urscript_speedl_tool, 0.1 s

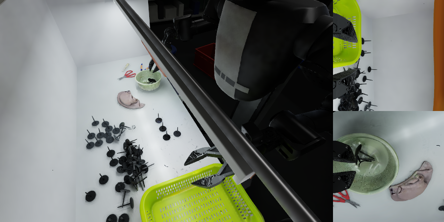R -95 594 910, -48 86 -17, -88 -48 2, 16. L 72 493 193, -92 27 -27, -28 1 96, 56. Camera 700, 0 74 68, 100 0 0

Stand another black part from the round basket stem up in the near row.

speedl(in_tool([0.010, -0.001, 0.056, 0.18, -0.14, 0.06]), a=5) # right
rq_move(214) # right
speedl(in_tool([0.000, 0.000, 0.000, 0.00, 0.00, 0.00]), a=5) # left
rq_move(101) # left
